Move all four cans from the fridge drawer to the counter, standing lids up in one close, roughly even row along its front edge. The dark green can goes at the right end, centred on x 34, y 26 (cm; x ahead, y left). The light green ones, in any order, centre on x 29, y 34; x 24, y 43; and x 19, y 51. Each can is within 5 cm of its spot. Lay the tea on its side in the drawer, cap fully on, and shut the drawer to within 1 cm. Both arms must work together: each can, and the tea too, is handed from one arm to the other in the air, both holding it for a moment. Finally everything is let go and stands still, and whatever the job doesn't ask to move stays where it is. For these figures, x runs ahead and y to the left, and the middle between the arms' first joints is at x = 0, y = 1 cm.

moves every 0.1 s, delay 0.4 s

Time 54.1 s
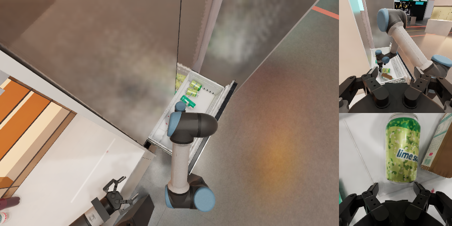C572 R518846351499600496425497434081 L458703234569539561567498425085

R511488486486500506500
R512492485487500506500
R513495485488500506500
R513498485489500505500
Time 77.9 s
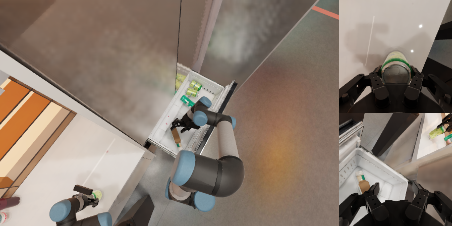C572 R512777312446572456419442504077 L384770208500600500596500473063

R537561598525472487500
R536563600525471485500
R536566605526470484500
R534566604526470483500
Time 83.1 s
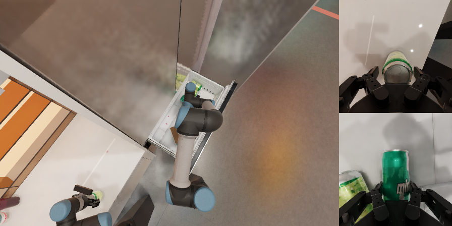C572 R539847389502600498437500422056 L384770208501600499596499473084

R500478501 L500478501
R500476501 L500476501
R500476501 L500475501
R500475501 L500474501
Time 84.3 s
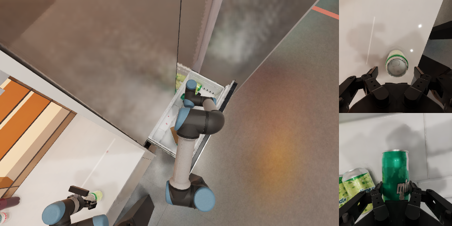C572 R539837389502600498437500422056 L385759208501600499596499473085

hold
hold
R499498497500501501490
R494490489498504504490
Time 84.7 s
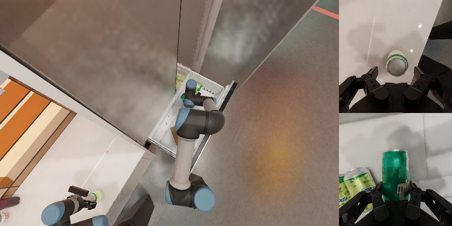C572 R539836389502600498437500422056 L385758208501600499596499473085

R488476474495509507490
R479460456491515511490
R470443436486522515490
R461427414481529518490
R451412393476535520490
R460429412480529516490
R453421398476533517490
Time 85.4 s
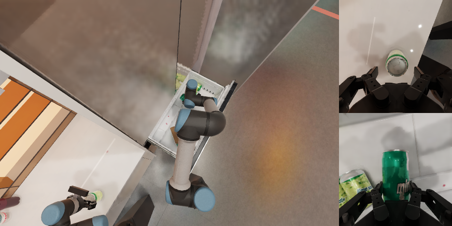C572 R536831384497600495433494426056 L385758208501600500596499473085

R445413384471537517490
R455430405476530514490
R446421387471535515490
R460442416478526511490
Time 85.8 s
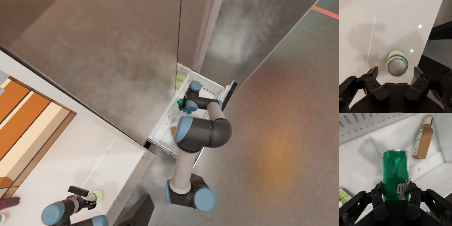C572 R526812362479596481419472448056 L384758208501600500596499473085

R450432397472532512490
R440424381465537513490
R450438401470531511490
R442434389465535511490
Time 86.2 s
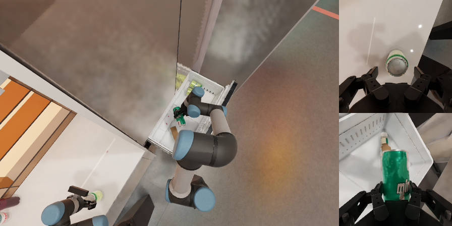C572 R514794337460587470414453479056 L384758208501600500596499473085

R458453419473526508490
R451449408468530509490
R445448400463533510490
R439448393458536510490
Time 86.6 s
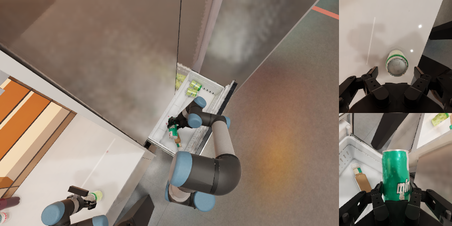C572 R502777312443573463418444515056 L384758208501600500596499473085

R451460416465528508490
R453466421465527508490
R457473429466525507490
R460478435467524507490
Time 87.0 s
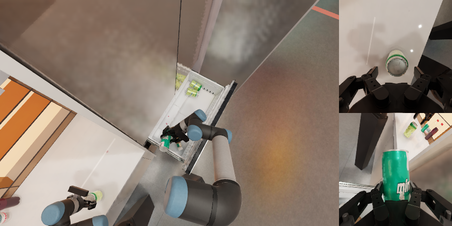C572 R490764289428559462431447549056 L384758208501600500596499473085

R465483444470521506490
R474489459477516505490
R483493474484511503490
R490497485491506502490
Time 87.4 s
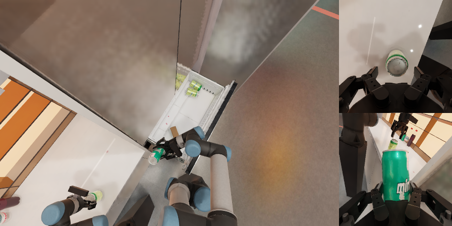C572 R478755269416542465449462577056 L385758208501600500596499473085

R495498493495504501490
R498500497497502500490
hold
hold
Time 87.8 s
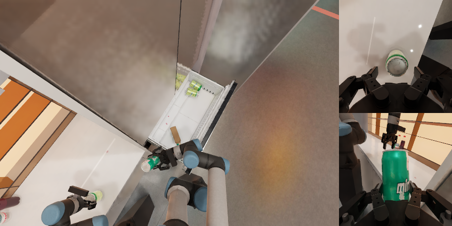C572 R471751258410532470462477590056 L385758208501600500596499473085

hold
hold
hold
L502498506501502500500
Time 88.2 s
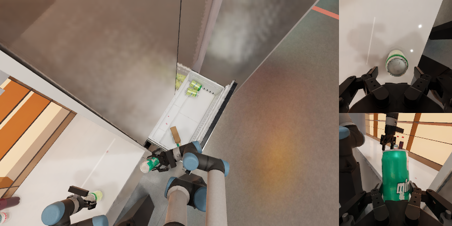C572 R470751256409531471464480591056 L385758208501600500596499473085

L511494520504507500500
L526488541508515500500
L547480565513524500500
L571471585517533500500
L598463596521540498500
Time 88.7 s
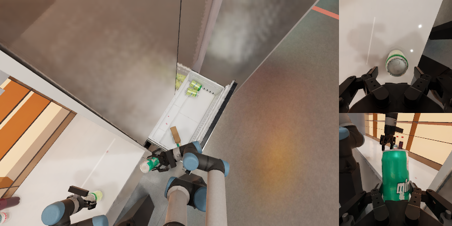C572 R470751256409531471465481591056 L385758208501600500596499473085

L584468577517533498500
L603463574519537496500
L620458567519539495500
L599465550516532495500
